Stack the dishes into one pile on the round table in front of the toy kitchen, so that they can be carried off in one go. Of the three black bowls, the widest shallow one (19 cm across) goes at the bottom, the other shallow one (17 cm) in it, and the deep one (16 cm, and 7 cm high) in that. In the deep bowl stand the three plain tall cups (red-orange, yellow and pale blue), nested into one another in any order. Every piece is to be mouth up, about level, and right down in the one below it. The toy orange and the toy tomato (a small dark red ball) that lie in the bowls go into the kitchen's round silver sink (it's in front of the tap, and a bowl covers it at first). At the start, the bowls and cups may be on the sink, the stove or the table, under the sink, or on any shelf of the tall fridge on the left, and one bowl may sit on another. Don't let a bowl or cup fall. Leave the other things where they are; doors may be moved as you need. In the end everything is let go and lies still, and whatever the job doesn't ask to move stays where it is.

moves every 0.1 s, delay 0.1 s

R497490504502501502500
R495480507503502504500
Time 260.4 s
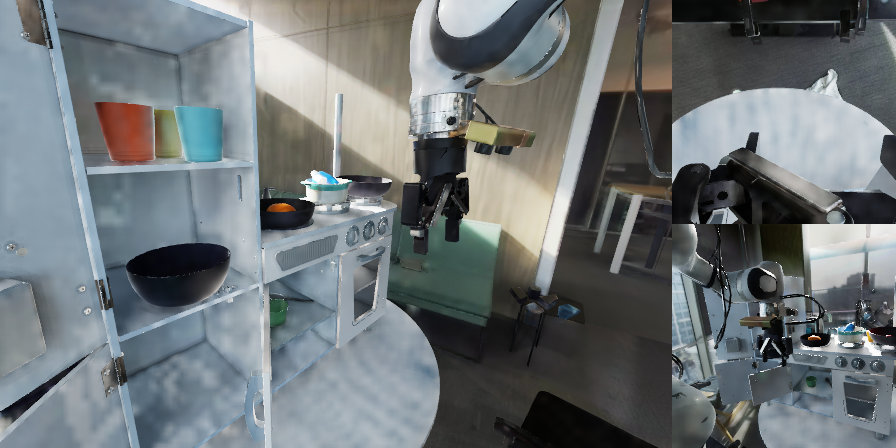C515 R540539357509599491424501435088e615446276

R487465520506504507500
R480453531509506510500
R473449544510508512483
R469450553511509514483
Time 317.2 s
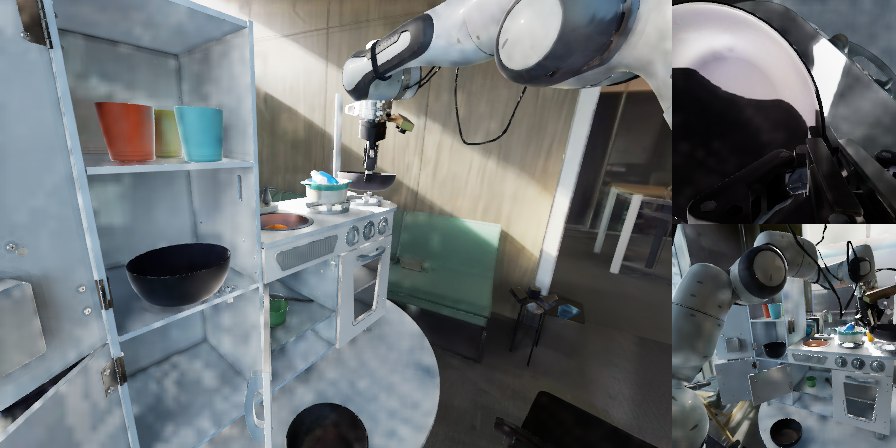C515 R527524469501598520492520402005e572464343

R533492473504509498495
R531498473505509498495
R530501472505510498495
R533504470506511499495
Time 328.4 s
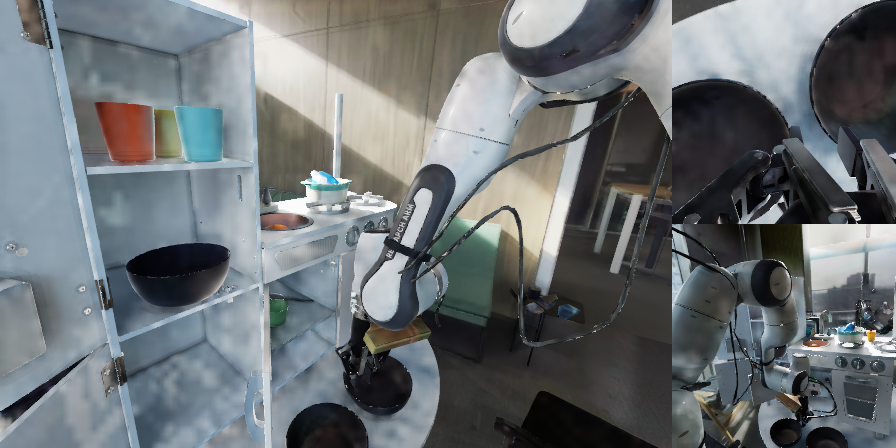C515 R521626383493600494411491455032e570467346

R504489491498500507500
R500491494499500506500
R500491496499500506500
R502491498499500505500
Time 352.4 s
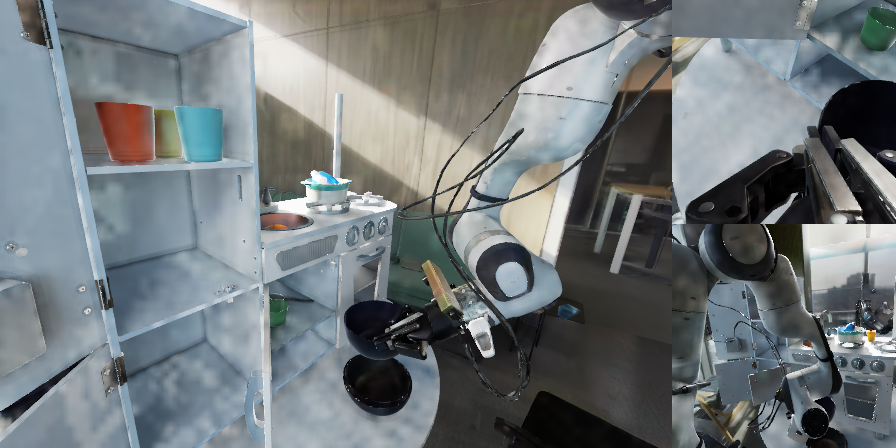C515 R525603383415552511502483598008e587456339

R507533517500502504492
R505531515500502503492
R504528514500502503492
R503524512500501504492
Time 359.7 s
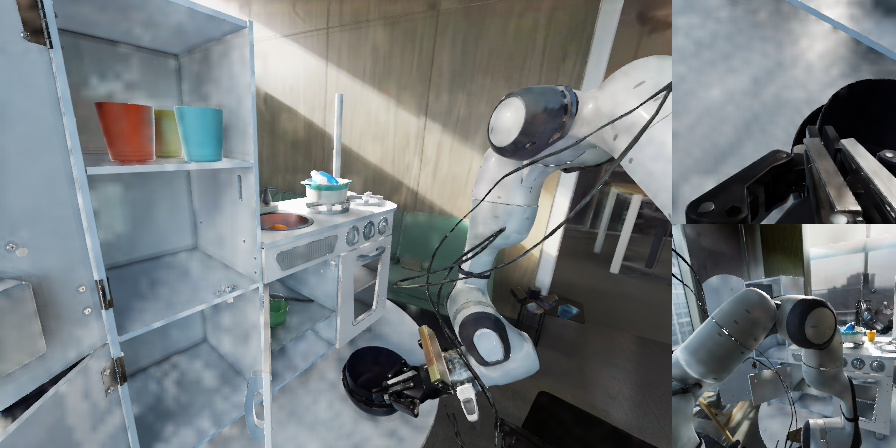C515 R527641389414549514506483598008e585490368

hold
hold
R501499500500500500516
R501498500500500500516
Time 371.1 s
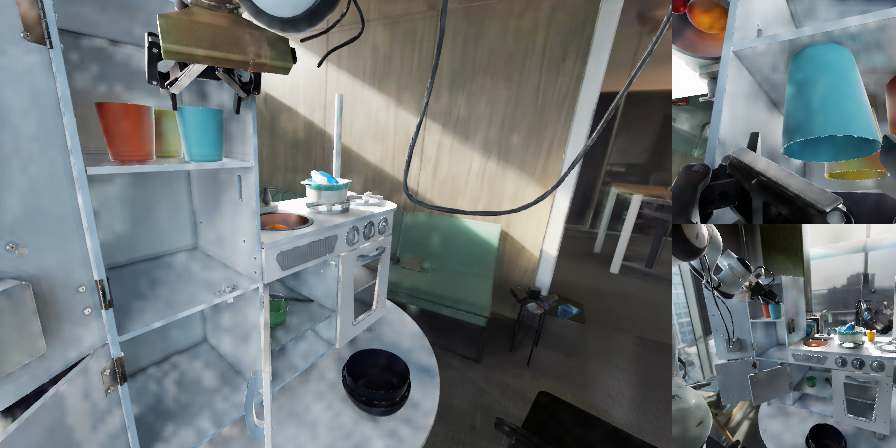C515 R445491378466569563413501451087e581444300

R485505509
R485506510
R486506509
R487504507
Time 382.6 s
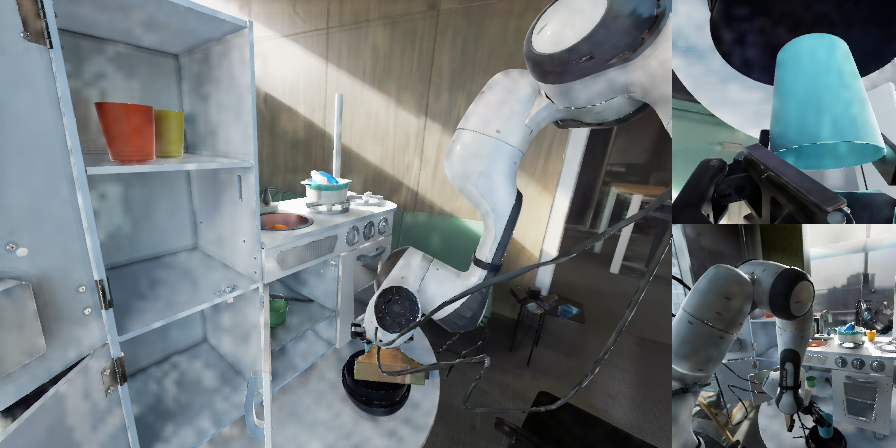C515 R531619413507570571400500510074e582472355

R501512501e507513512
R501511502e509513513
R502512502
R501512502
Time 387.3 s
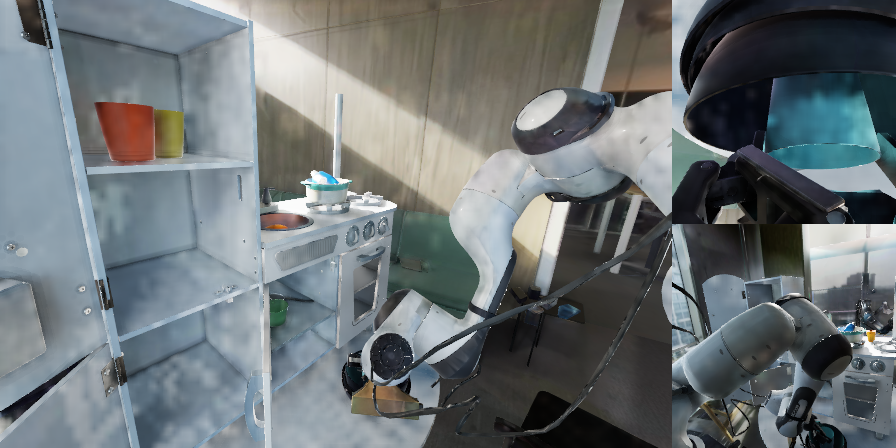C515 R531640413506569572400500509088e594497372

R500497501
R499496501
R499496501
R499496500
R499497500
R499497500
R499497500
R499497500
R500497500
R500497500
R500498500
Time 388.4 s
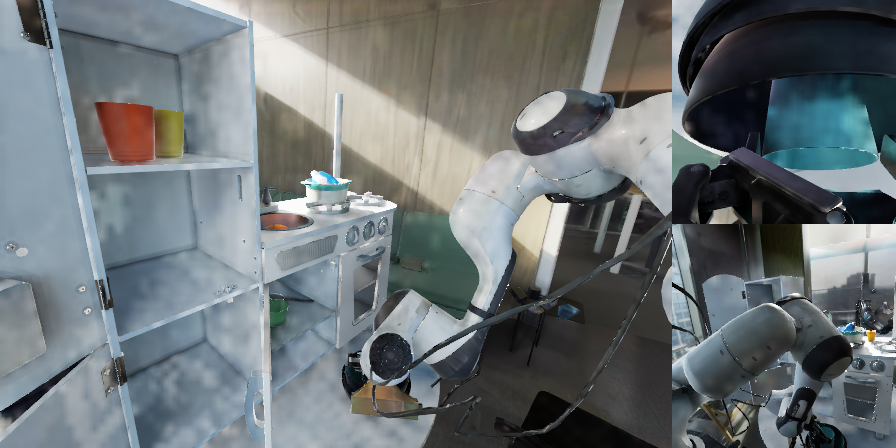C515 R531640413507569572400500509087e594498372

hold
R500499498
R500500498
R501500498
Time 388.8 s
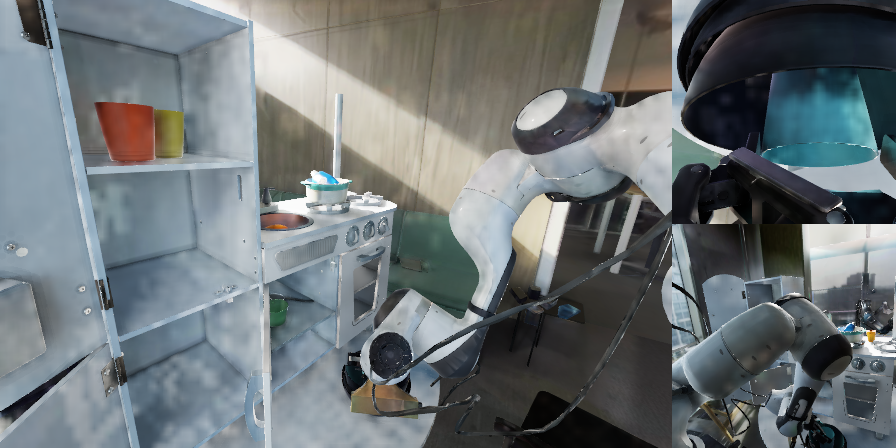C515 R530639413506569572400500509087e594497372

hold
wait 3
R500492495
R500484490
R496468482498499498500
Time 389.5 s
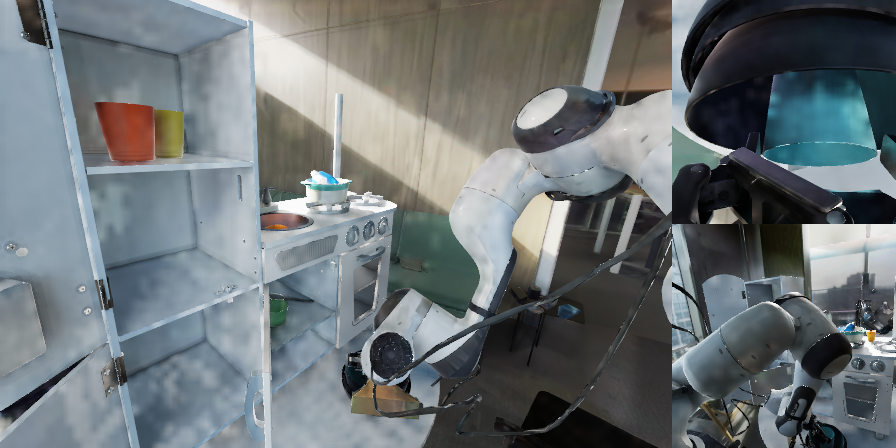C515 R531638412507570572400500509087e594495371

R493453476497498495500
R485439474494495490500
R479430474491492486500
R473426477489490485500
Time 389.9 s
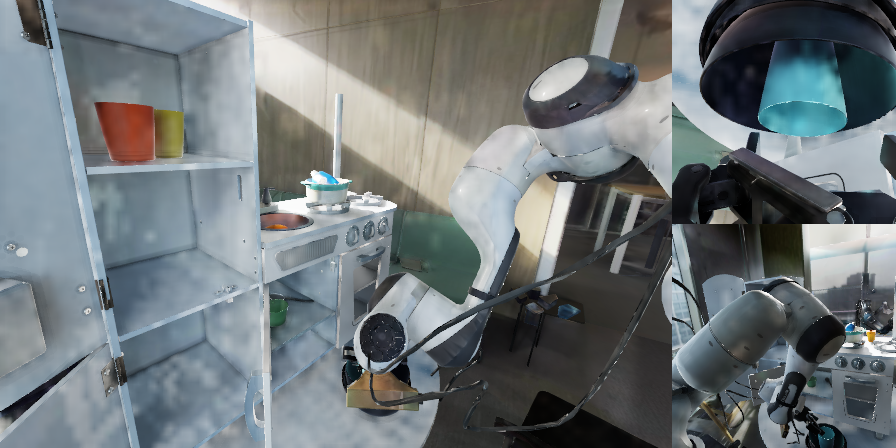C515 R526625404511573567401509507087e592484365

R470425480489489486500
R469427483489488488500
R469429485489488490500
R468431486489488492500
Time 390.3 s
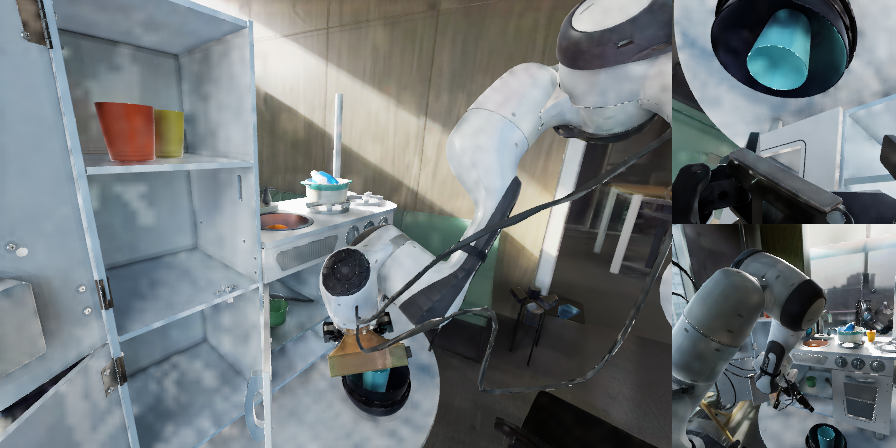C515 R515604396515579559403523495087e590470355

R467431488489488494500e503460457
R464431491490487497500e504464457
R462429494491487499500
R461427495493486501500
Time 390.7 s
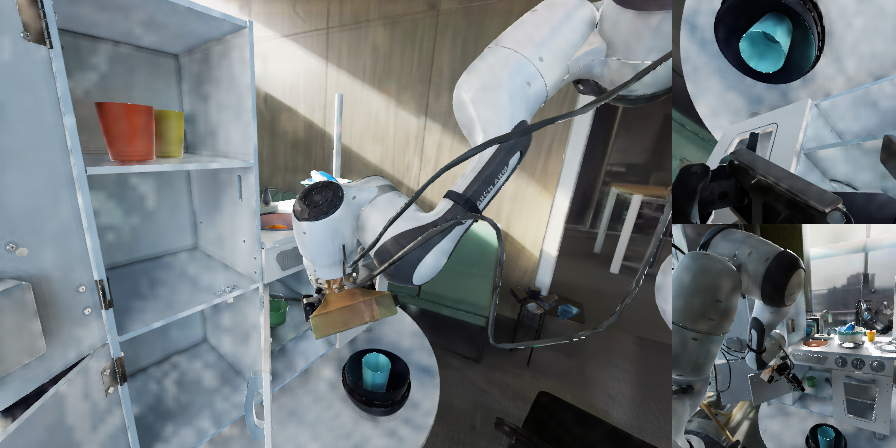C515 R504585389513586550406526480087e591459344

R461426496493486502500
R460426496495485504500
R460426497495485506500e517485475
R459426498496485508500e520489482
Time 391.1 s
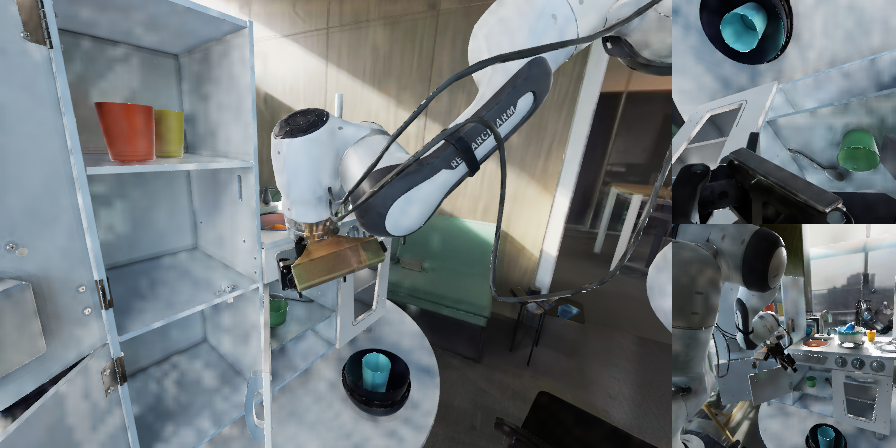C515 R492566382505590544409522465087e594453335

R460424499498484510500
R459422500500484512500
R458421499500484513500
R458419498501483515500
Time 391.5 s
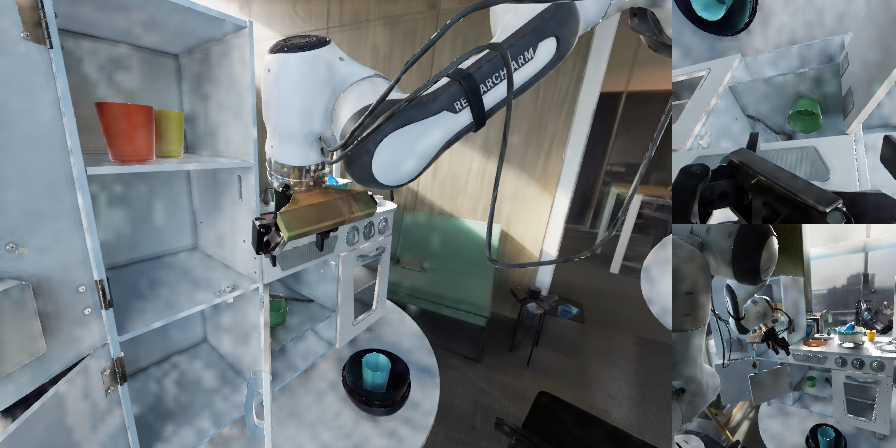C515 R480548376491590542415515450087e598451332

R458417499501483517500
R471435506501488514500
R472433508503488515500
R469428508505487517500
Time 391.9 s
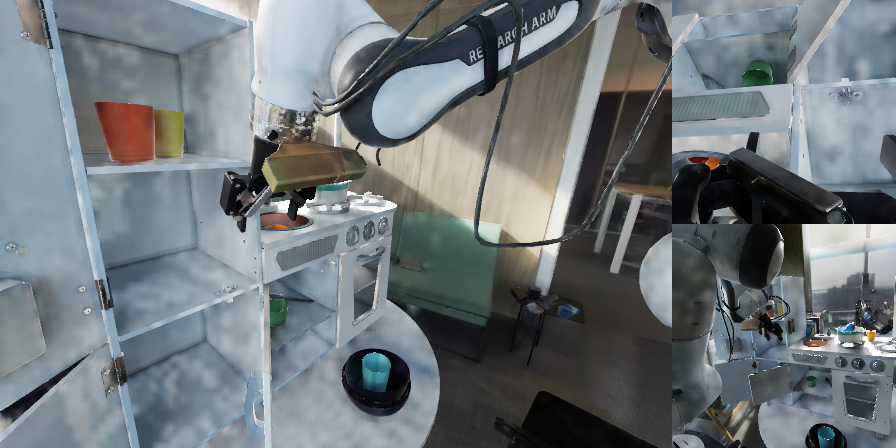C515 R469533370474588539423506437087e602452334

R463417506508485520500
R474430512507490516500
R474428512508490517500
R471424512511489519500
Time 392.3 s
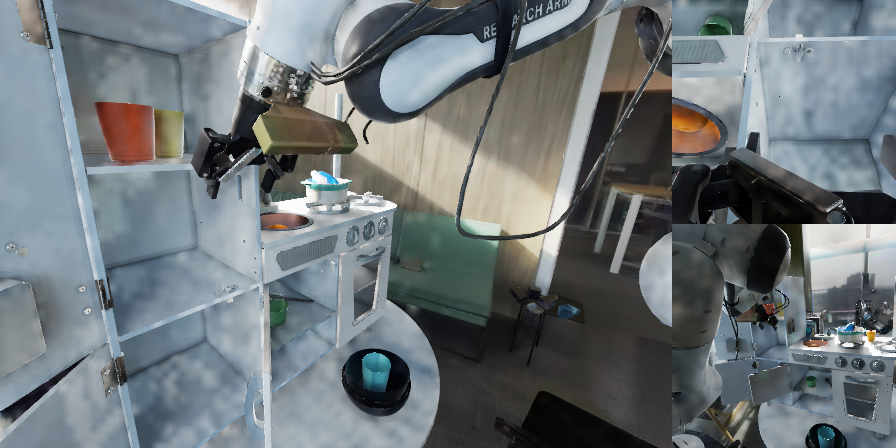C515 R459519365457582538432499427087e605454336

R478434516509492516500
R476429515511491517500
R473423514513491519500
R479433517511494516500
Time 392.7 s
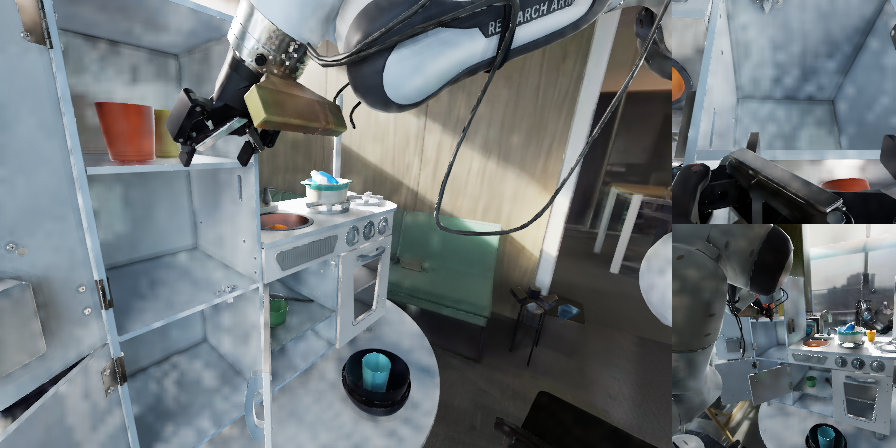C515 R451507361442572538442496419087e606454336

R476429515512494517500
R472428514513494519500
R466423514515493521500
R471435519512497518500
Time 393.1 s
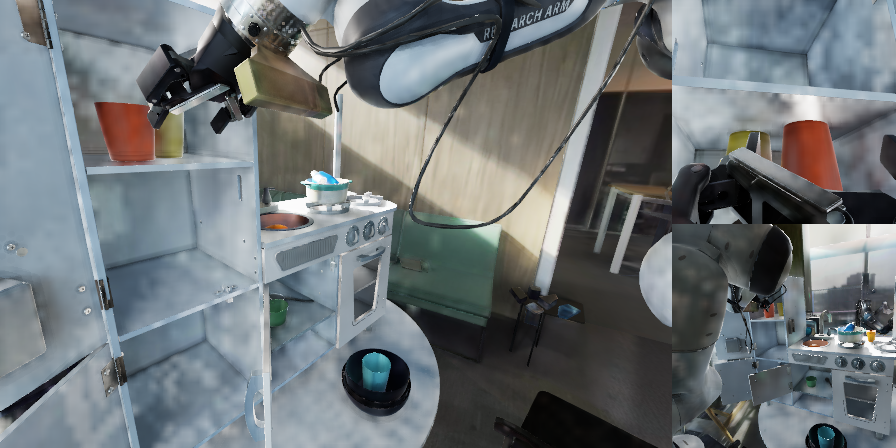C515 R443494356428559537453498412087e605454336

R478449524509500514500e487492487
R484459528506503511500e488492487
R487462529506504510500
R487463529505504510500
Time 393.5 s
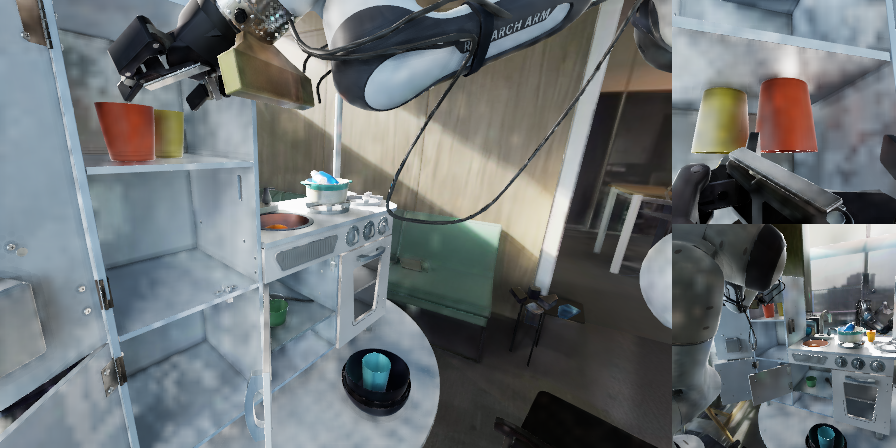C515 R437489355423552537457499410087e602452334

R489464529505504510500
R492465529504504509500
R495466529503504508500
R497467528503504507500
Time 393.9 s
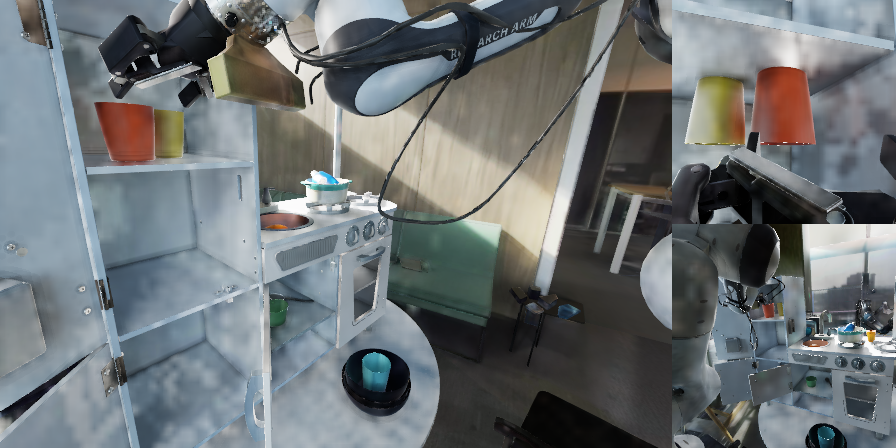C515 R435488356422550537457500410087e599451332

R498467528502504507500
R499468527502504507500
R499468527502504507500
R500473524502504506500
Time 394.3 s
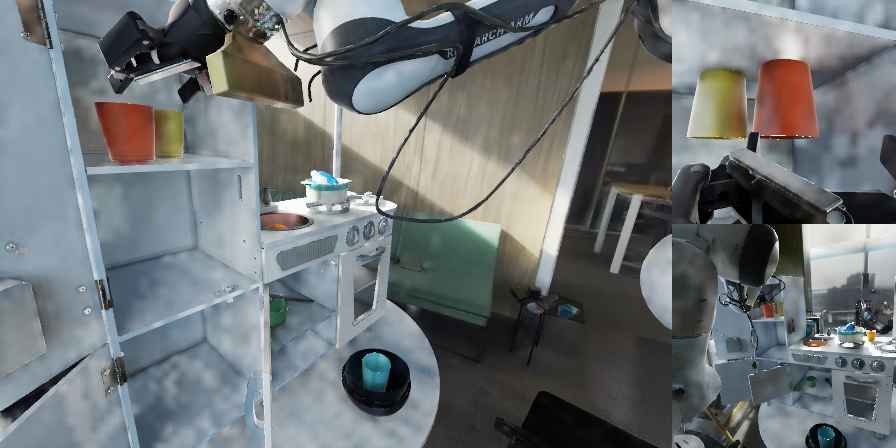C515 R434485358421547539456500410087e599451332

R501482516501503504500
R502491509
R502498503
R502501500
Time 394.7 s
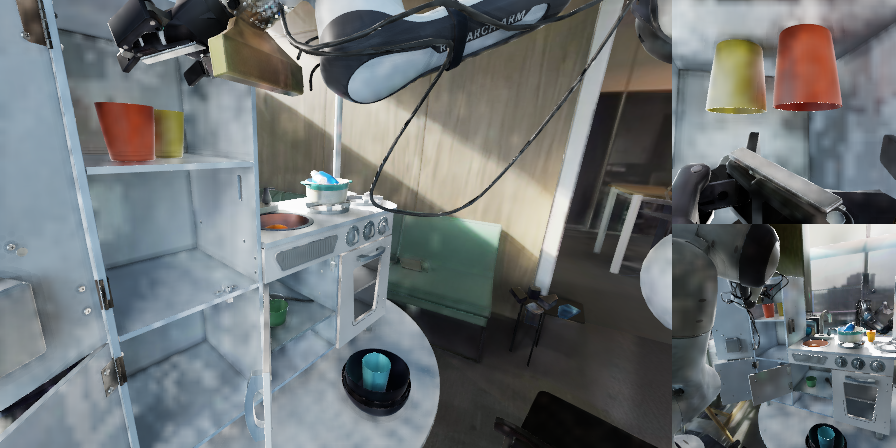C515 R434480363420544541454499411087e599451332

R501502499
R501502499
R501502498
R501502499
R501502498
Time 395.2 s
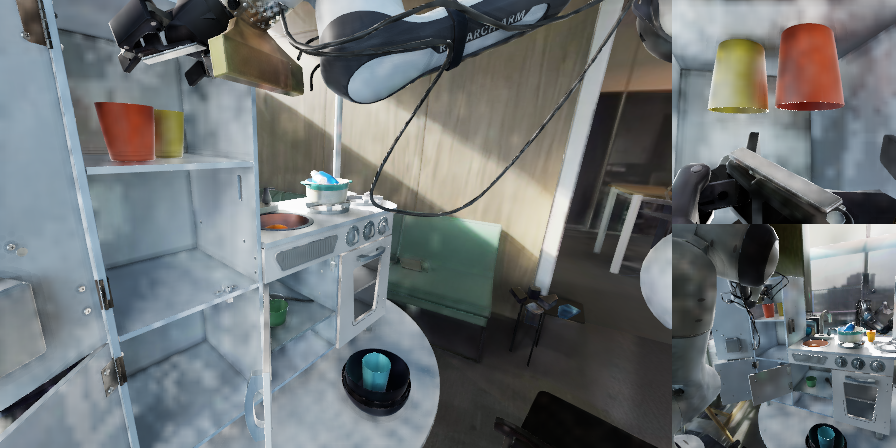C515 R434480363420544542454499411087e599451331

R501502499
R501502498
R501501499
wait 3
R494504503
R488507506
R476513511
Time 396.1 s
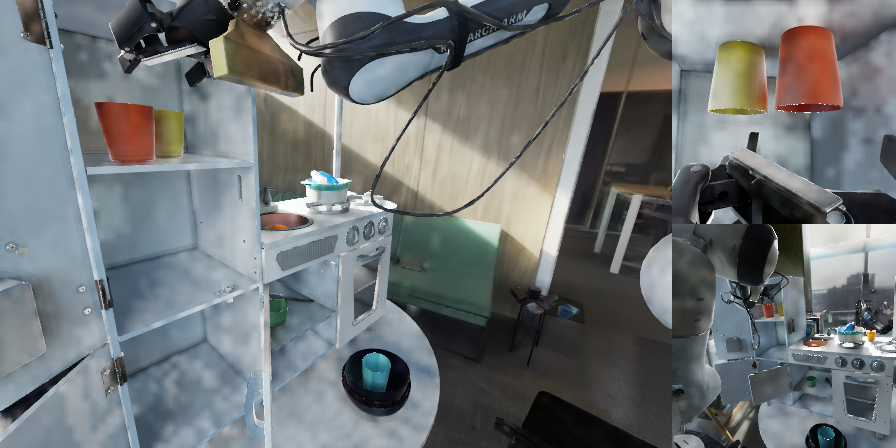C515 R434481363420544541454499411087e597451331

R466516516
R470508513
R469505512
R471503512
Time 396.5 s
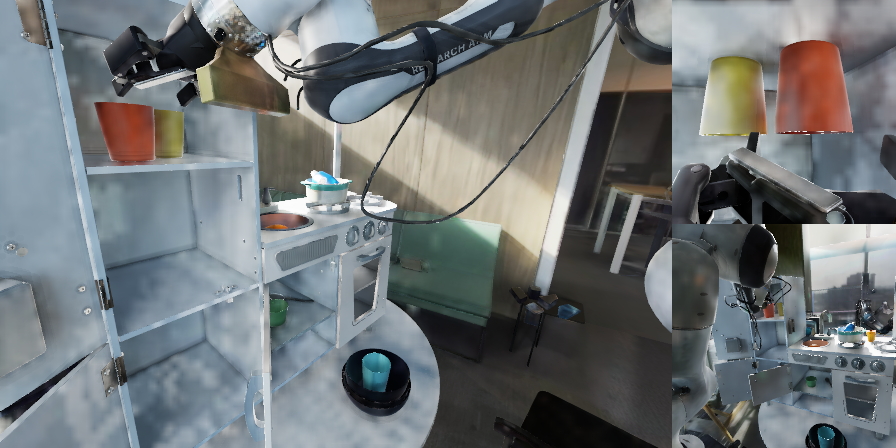C515 R427487366420545540454498411087e591452332

R474504511
R476506511
R479508510
R481510509
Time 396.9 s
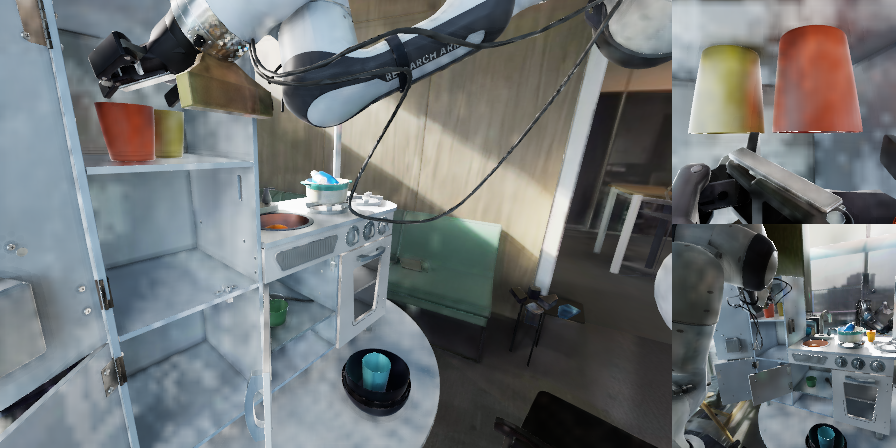C515 R422487369420543541454499411087e585453333

R483512507
R485514506
R486515506
R486516506
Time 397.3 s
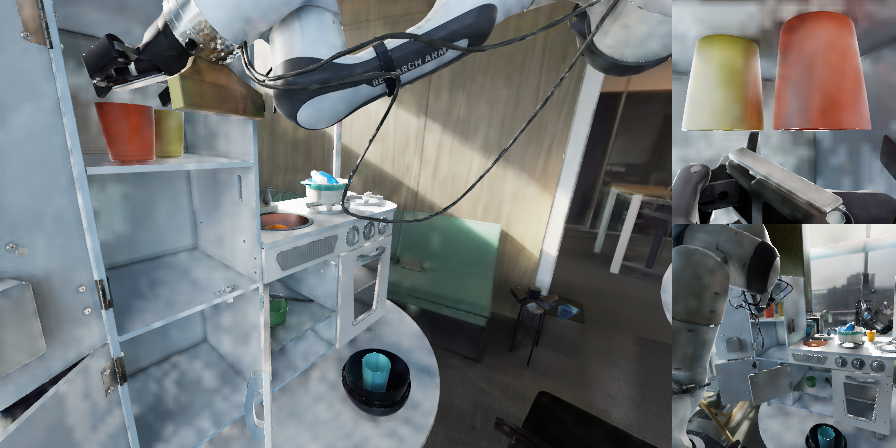C515 R419487371419542541454499411087e582455335

R485517506
R486518506
R488518504
R490517503
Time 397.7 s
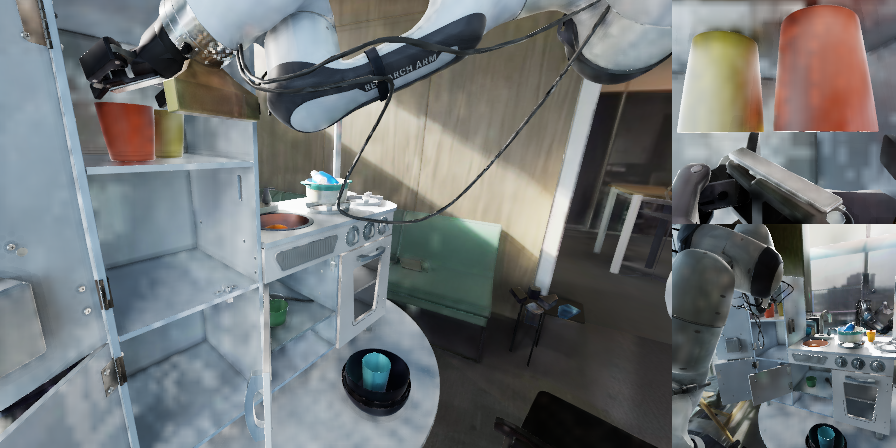C515 R417487372419542541454498411087e581456337

R492516502500501497500
R493516502500501497500
R493516502501501497500
R493517502501501497500
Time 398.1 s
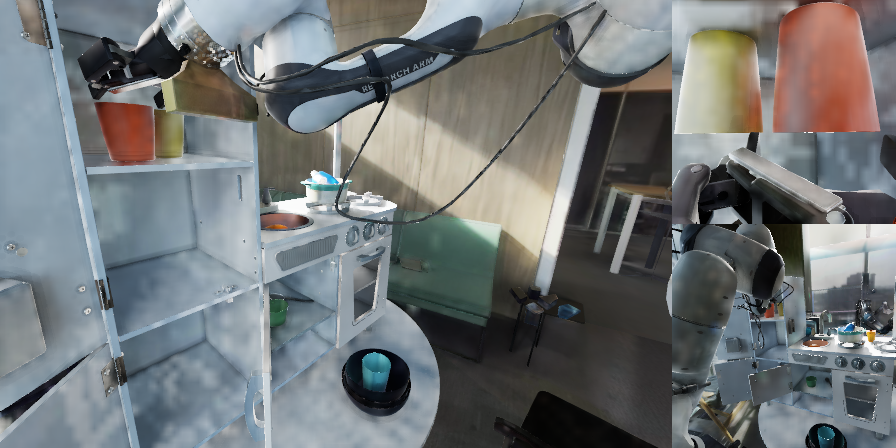C515 R416488372419542541454498411087e580457338

R494515501
R496510500
R498504501499500499460
R500500501500500500460
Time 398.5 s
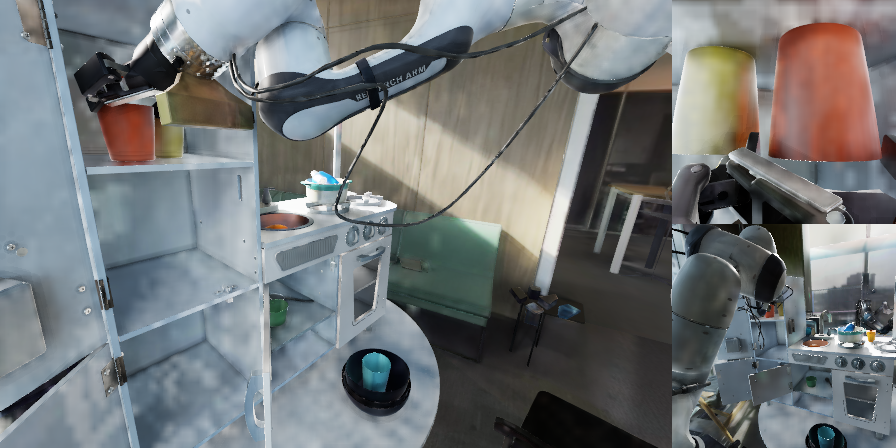C515 R414492372420544541454499411084e578458339

R500498501500500500460
R501499500500500500460
R501499499501500499460
R501499499500500499460
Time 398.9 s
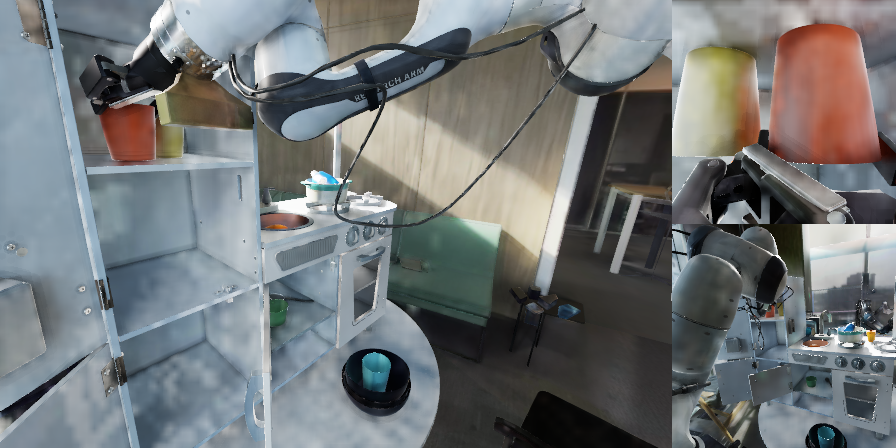C515 R414491373420544541454499411074e578459340

hold
hold
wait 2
R504493496
R507486494
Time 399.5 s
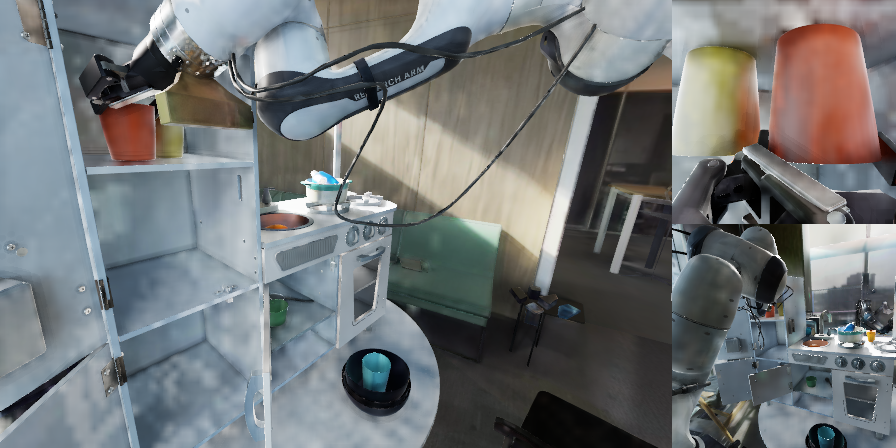C515 R414491372420544541454499411074e579458339

R518487486
R530490479
R531499480
R536505476e524469451
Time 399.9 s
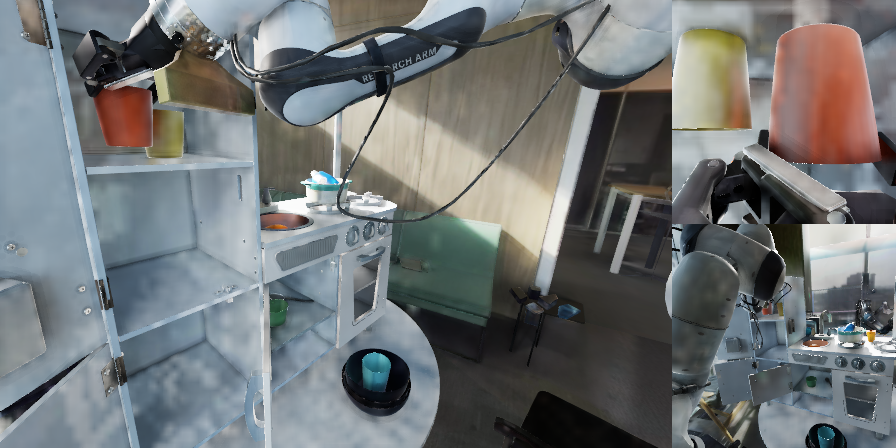C515 R418485368419544540455499411074e583455336

R539508473e525470447
R536509476
R539509477
R540508477
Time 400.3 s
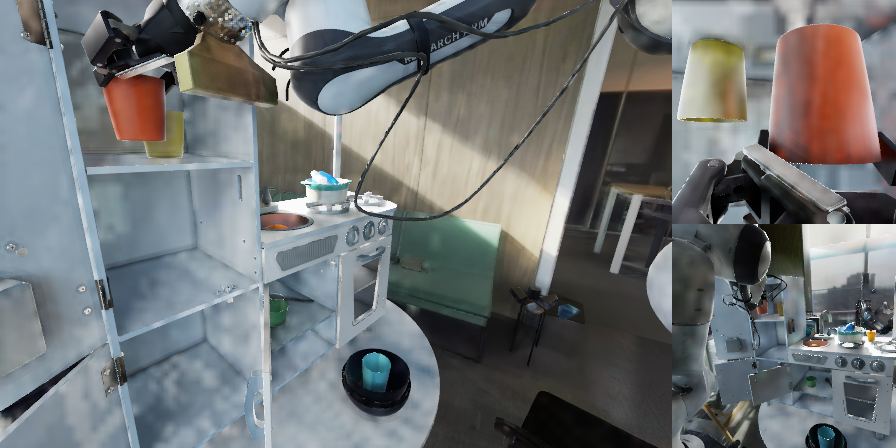C515 R428485360420544541455501411074e592450328

R543502477
R534498484
R538496493499500503490
R543495501499499504490
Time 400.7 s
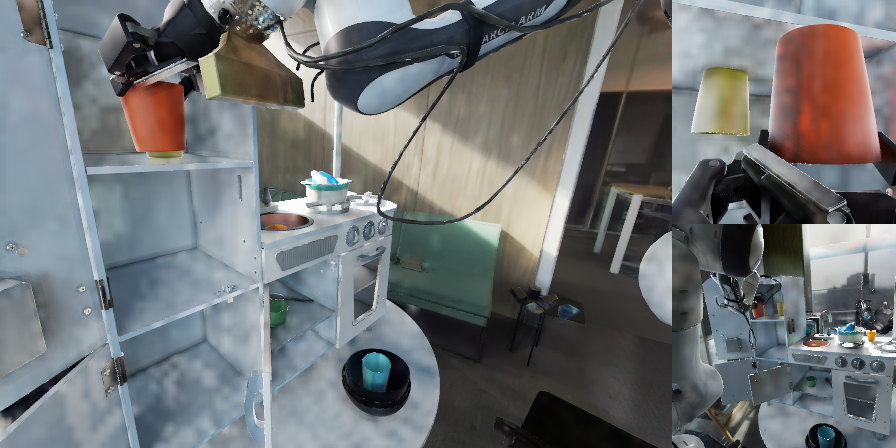C515 R437487354422546543453503412074e601449326

R550496505498499504490
R543494504498499505490
R543498506499501505490
R542504508500503504490
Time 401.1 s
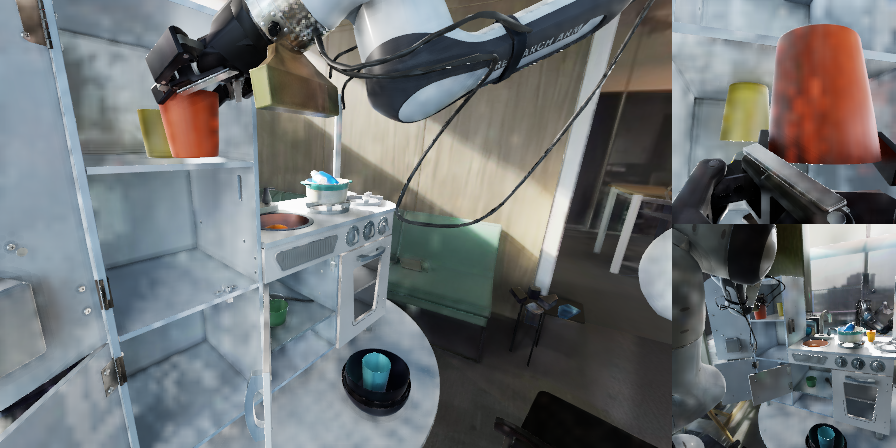C515 R449489357422546543453501412074e612451329

R544509511500505504490
R536506508499505504490
R535508510499506504490
R535510512500508505490e533513502
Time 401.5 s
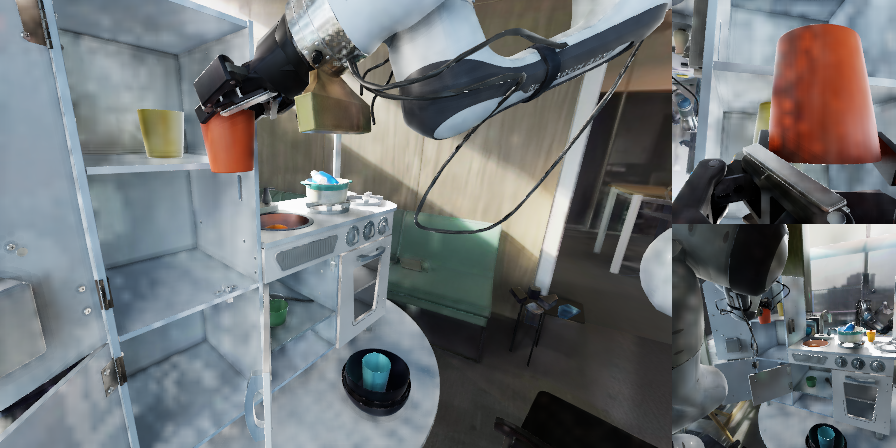C515 R460495362425547547448502415074e622455331

R537514514500510505490e532513500
R531510510500508505490
R530511511500508505490
R530513513500508505490
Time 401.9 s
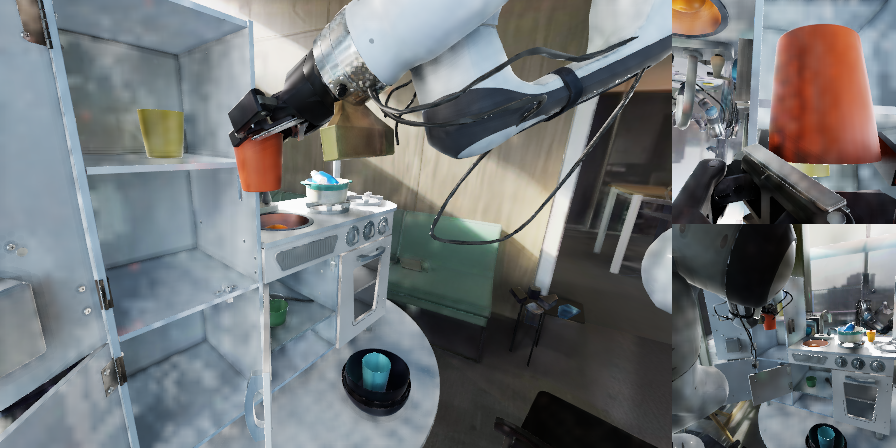C515 R469502367430547553440502420074e628457331

R532517515501510505490
R526513511501508505490
R526514511501508506490
R526516513501508506490
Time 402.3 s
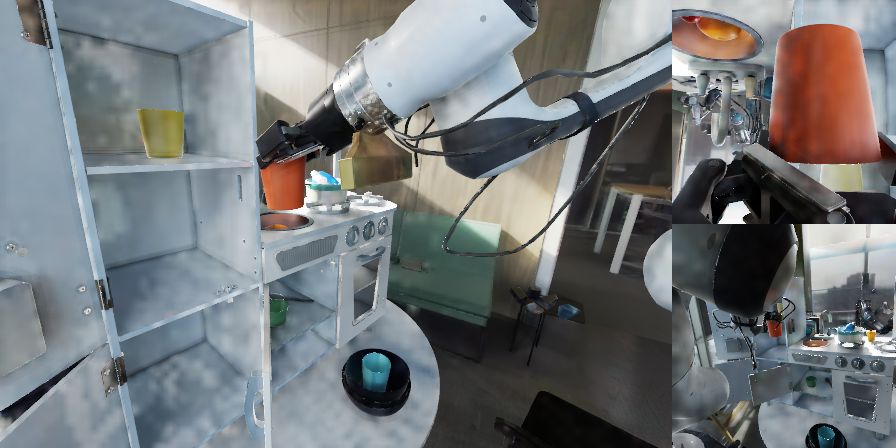C515 R477510372435547560433502426074e632459330

R528520515501509506490
R523516512500508505490
R522518512500508505490e514509501
R522519514500508505490e513509502
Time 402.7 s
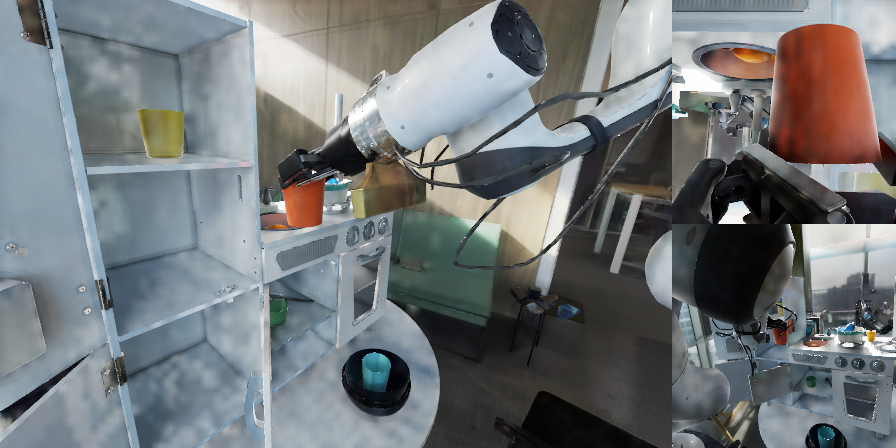C515 R485518377442547566426503433074e635460329

R524523515501509506490
R519518512500507506490
R519520511500507506490
R520522513501508505490
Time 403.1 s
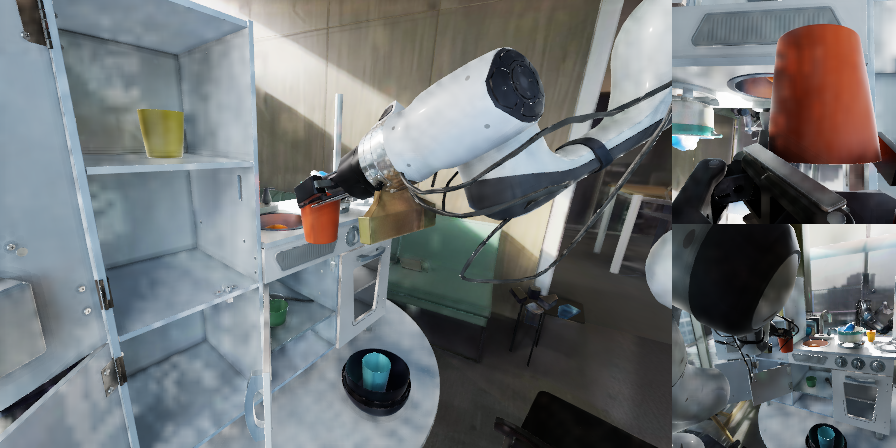C515 R492527383448547571420503440074e637461330

R522526515501509505490
R517521512501507505490
R516523512501507505490
R516526514501508505490
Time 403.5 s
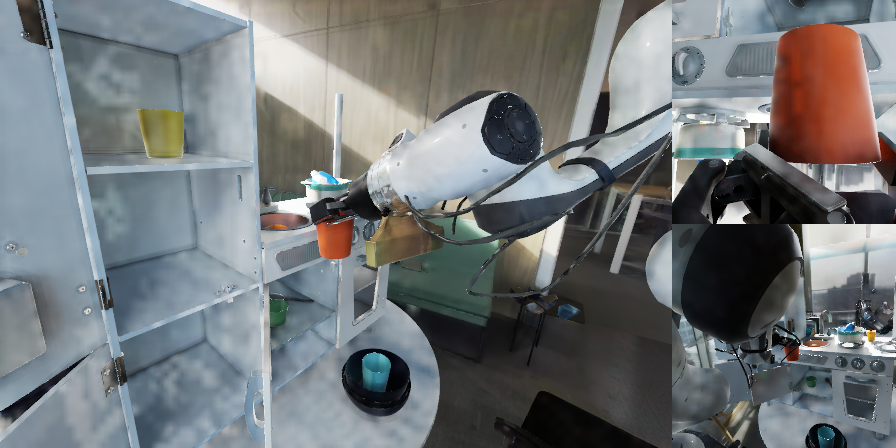C515 R499535387454546576415502448074e637461330

R518531516502509504490
R513525512502507504490
R510526512502507504490e482492504
R509528512502507504490e478492507
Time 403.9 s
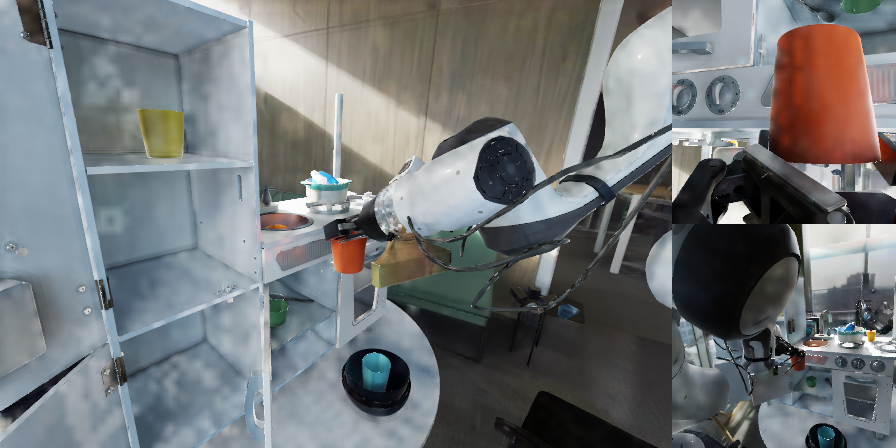C515 R507545393462546580410502457074e635461331

R510533513502508505490
R506527510502506505490
R506528510502506504490
R507529511502507504490
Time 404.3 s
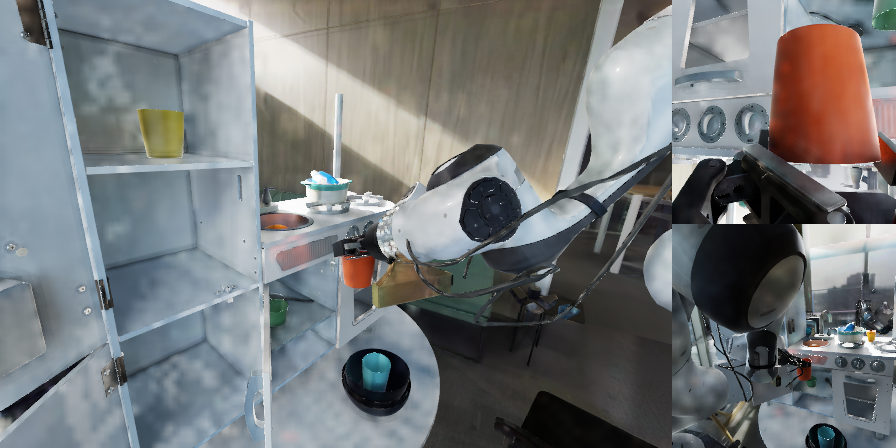C515 R513555397470546583406502465074e630460334

R509533513502508504490
R504526512503506504490
R503526513503506504490
R503528514503506505490
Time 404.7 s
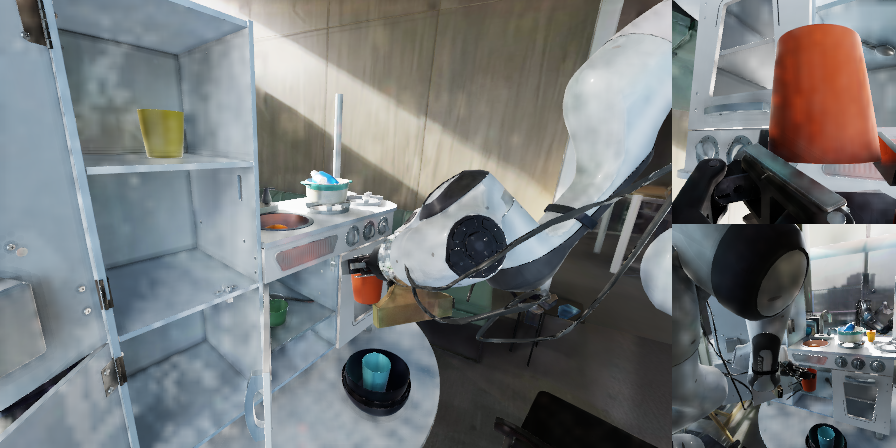C515 R519566401479547586403502475074e622459338

R504533515503507505490
R501526512503505505490
R500527511503505505490
R501529511503506505490
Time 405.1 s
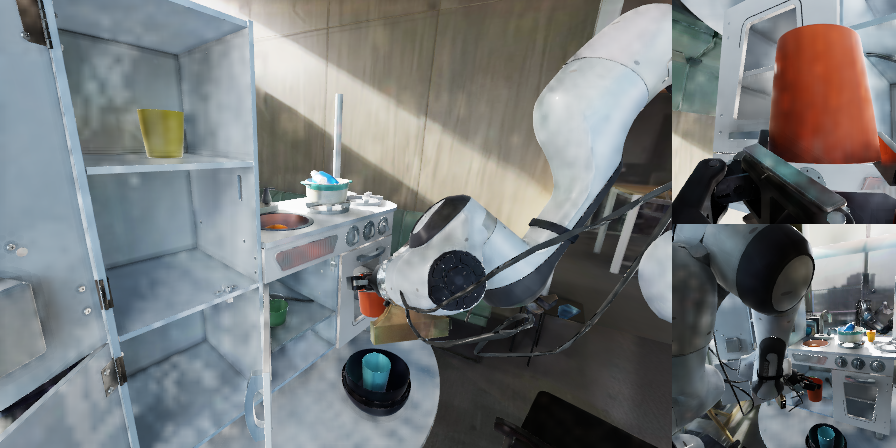C515 R523576405487546588401503484074e613461344

R503536511502507505490
R499531507501504505490
R497536505500504506490e484527531
R497541505499506506490
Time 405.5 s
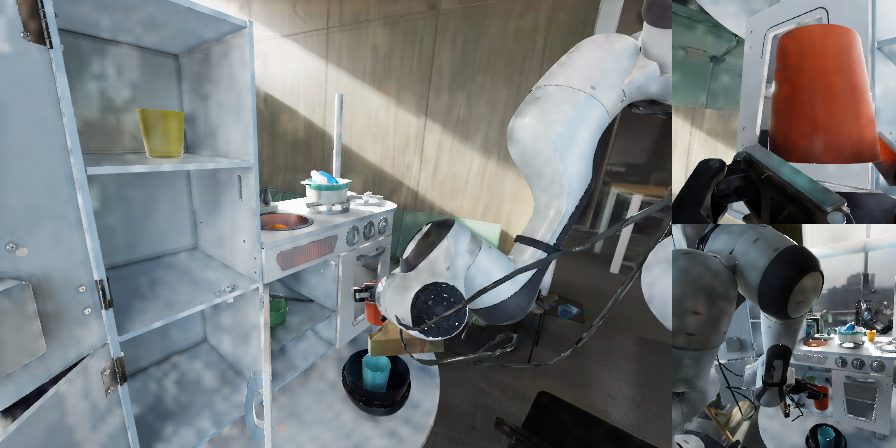C515 R528585410495543590400504493074e607465351

R499547505499507506490
R494542501498505506490
R492544499498503506490
R491542498498502506490
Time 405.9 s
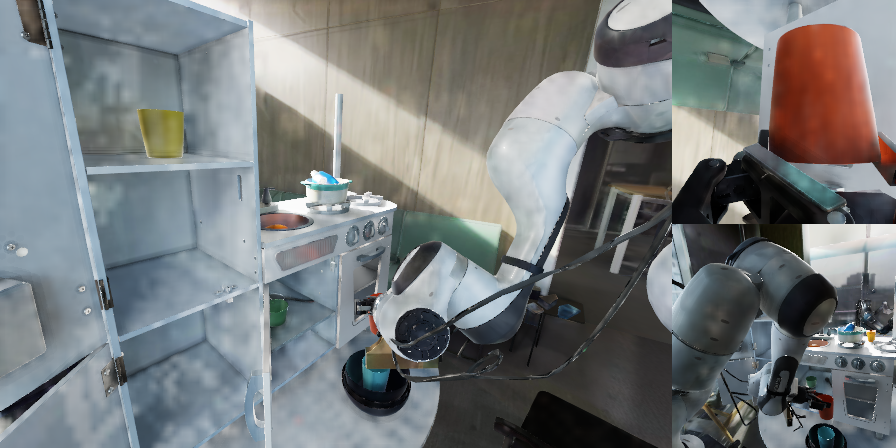C515 R532595413503542591400504502074e603474358

R492540498498502506490
R491537496498501506490
R489532495498500506490
R488524493498499506490
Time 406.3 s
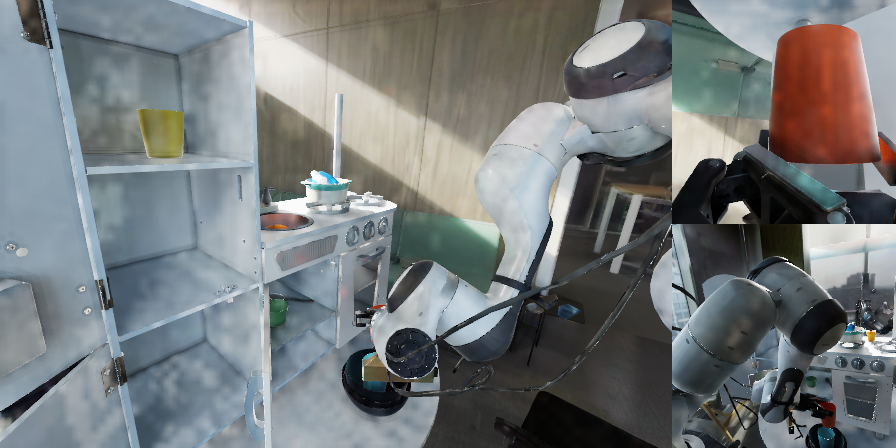C515 R533604415507543590400504506074e602481364

R487520493499498505490
R487518492499498505490
R487518492499497505490e499518509
R487518491499497506490e499518509
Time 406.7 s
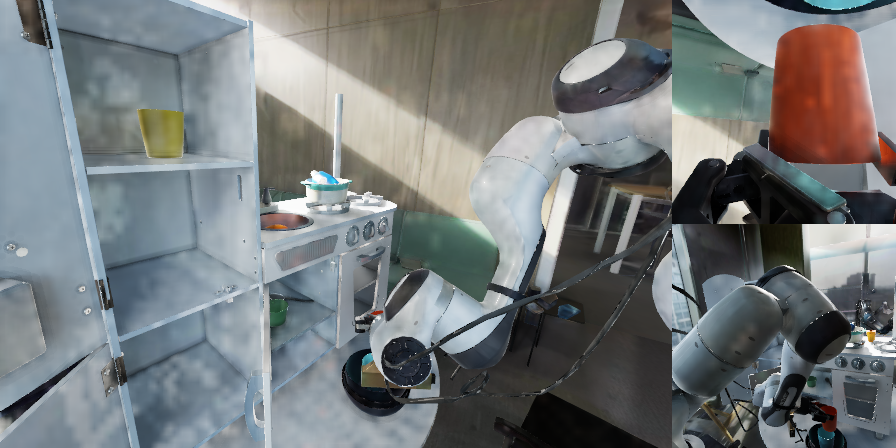C515 R533608416508543590400504507074e601485366

R488519491499497506490
R489519491499497505490
R488517490499497505490
R487513490499497505490
